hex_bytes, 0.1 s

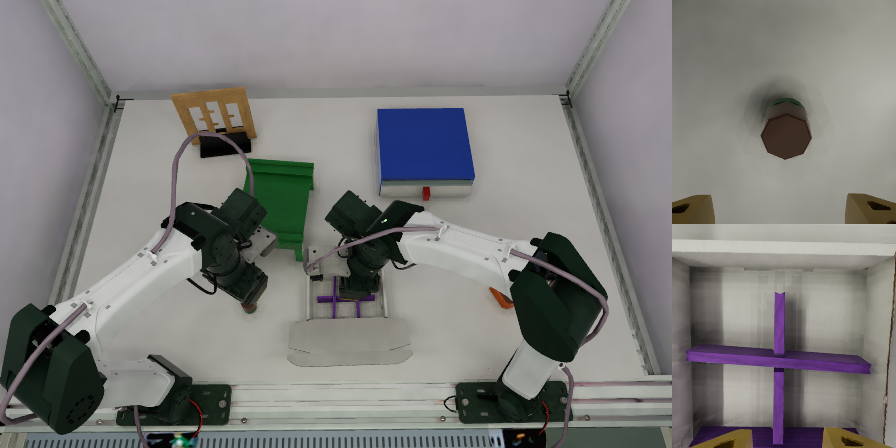R 9 872 368, -33 94 -1, -4 0 100, 22. L -180 847 357, 5 99 9, 85 1 -53, 43. Camera 954, -1 87 50, 100 1 0

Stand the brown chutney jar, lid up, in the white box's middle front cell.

7FA7FC803800800800C3A8007FF82D8017CF7FA858
